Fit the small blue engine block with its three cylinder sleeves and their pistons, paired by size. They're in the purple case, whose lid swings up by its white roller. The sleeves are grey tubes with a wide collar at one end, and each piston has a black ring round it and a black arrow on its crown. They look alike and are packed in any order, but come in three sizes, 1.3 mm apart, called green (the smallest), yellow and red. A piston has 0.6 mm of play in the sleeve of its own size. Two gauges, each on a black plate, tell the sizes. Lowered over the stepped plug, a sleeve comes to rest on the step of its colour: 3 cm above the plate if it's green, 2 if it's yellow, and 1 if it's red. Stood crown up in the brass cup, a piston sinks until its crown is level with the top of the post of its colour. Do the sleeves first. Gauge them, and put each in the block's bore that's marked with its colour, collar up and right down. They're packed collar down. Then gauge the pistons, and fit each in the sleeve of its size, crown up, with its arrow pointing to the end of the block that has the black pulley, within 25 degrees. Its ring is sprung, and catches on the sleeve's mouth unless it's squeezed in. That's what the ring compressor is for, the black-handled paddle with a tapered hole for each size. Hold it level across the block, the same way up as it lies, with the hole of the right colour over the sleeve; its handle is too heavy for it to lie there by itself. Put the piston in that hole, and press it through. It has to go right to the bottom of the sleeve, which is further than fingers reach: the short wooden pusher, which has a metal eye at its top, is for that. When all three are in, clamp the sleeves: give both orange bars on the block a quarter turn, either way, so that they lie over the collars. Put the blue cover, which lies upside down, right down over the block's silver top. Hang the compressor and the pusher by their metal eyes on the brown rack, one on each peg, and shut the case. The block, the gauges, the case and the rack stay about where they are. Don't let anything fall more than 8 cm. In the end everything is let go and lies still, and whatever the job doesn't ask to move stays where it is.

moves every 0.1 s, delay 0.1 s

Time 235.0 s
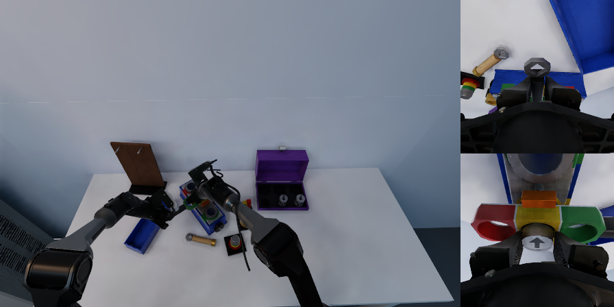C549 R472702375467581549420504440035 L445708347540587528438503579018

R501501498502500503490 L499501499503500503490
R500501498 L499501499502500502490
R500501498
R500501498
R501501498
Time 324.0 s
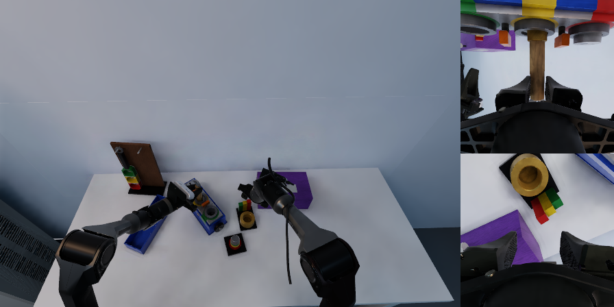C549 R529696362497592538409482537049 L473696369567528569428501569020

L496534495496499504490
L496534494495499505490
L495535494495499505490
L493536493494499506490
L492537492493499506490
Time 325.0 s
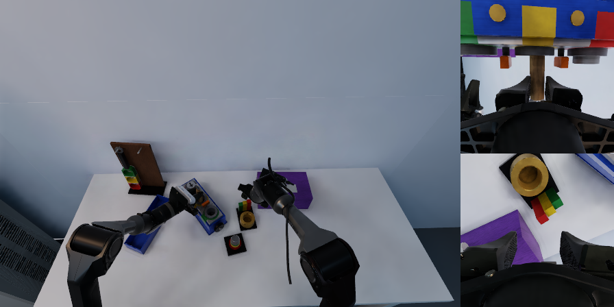C549 R529696362497592538409482537049 L473702370567527569428501569020

L498514496497500503490
L498514496497500503490
L498514496497500503490
L498514496497500503490
L498514496497500503490
L498513496497500502490
L498513496497500502490
L498512496497500502490
L498511497497500502490
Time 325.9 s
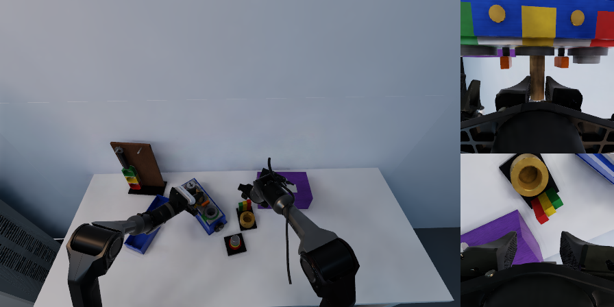C549 R529696362497592538409482537049 L473702370567526569428500570020

L498511497497500502490
L502497499501500499490
L506485501504501496490
L507475501505502495490
L508465501506503494490
L508458500504502495490
L507451500504502496490
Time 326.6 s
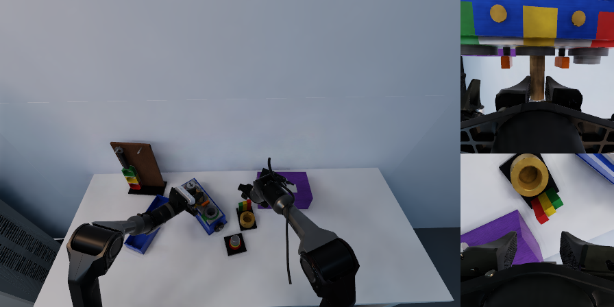C549 R529696362497592538409482537049 L473701369567526569428501570020

L504447500505501497490
L502447501505501498490
L503455501505501497490
L504463501505502497490
L504469501506502496490
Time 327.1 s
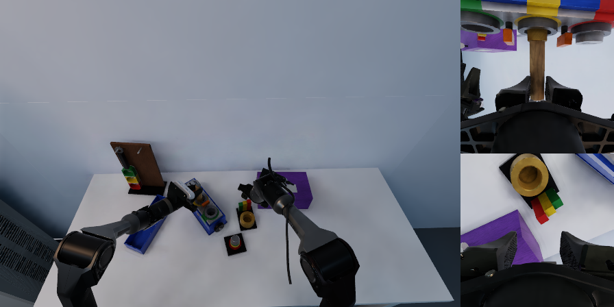C549 R529696362497592538409482537049 L473694368567529568428502569020

L504470502507502496490
L504470503507501496490
L504470503507501496490
L504473502506501496490
L503480502505501497490
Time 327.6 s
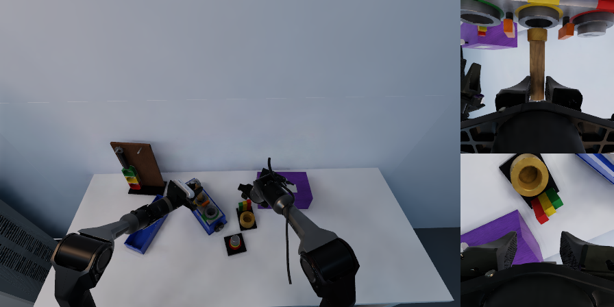C549 R529696362497592538409482537049 L474691369567527569428501570020

L502488501503501498490
L501495500
hold
hold
hold
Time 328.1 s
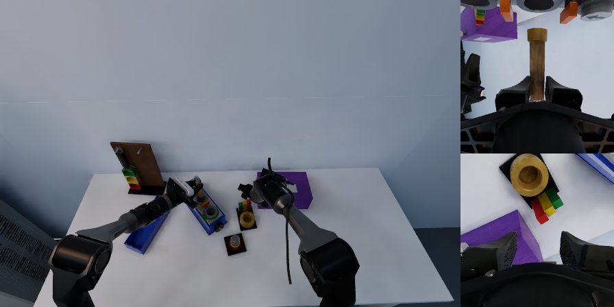C549 R529696362497592538409482537049 L475687369568524569429500570020

hold
L496495505501495499490
L492489510503491499490
L481490524503480500490
L472496535501471500490
L470505537497470501490
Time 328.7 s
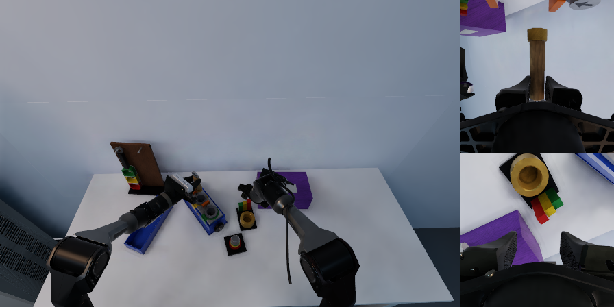C549 R529696362497592538409482537049 L470683375556520580418499558020

L471511535494472501490
L481519523493481501490
L490525512493489502490
L496522504494496502490
L500516501496499502490
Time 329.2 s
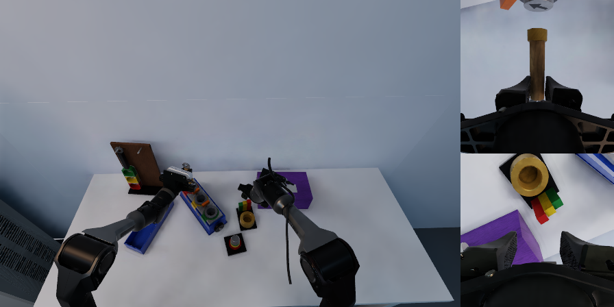C549 R529696362497592538409482537049 L462686384534524591406501535020

L501510500
L501508500
L501509500
L501509500
L501507500
L501505500
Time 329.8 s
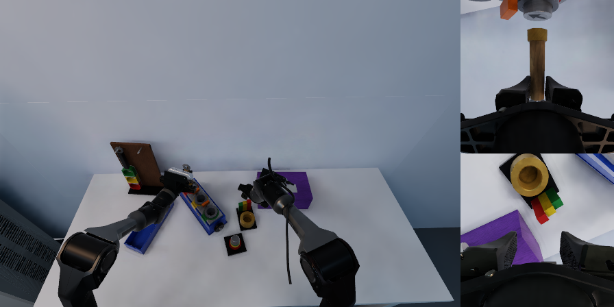C549 R529696362497592538409482537049 L462687384534525591406501535020

L501502500
hold
hold
hold
L500506501
L500511501501500499490
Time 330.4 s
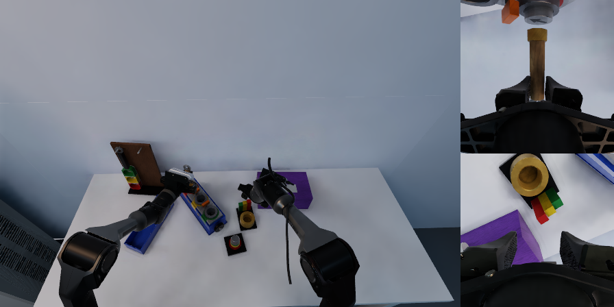C549 R529696362497592538409482537049 L463688384534526590406501535020

L499520498498500501490
L497525495495499502490
L496528493494499503490
L496534493493500503490
L496539492492500503490
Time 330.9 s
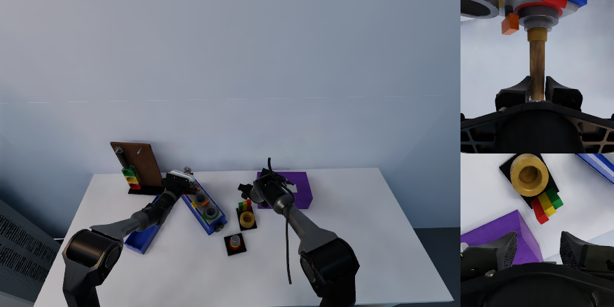C549 R529696362497592538409482537049 L463692384533527590406501534020

L495543492492500503490
L495545491492500504490
L495543491492500504490
L495541491493500504490
L496540492493500503490
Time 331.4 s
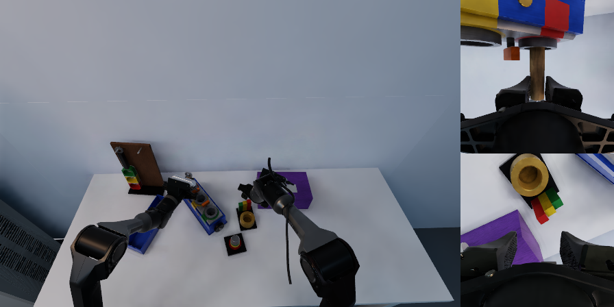C549 R529696362497592538409482537049 L462701384533530590406500535020

L495540490491500503490
L494541488489499504490
L495534490491499504490
L496526493493500503490
L497520495495500502490
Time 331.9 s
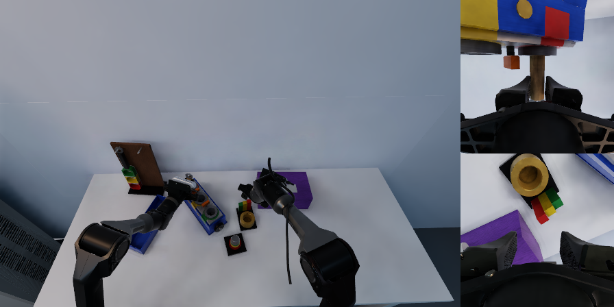C549 R529696362497592538409482537049 L462702384533528590406500534020

L498514497497500501490
L498515496497500501490
L498516496497500501490
L498516496496500501490
L498516496496500502490
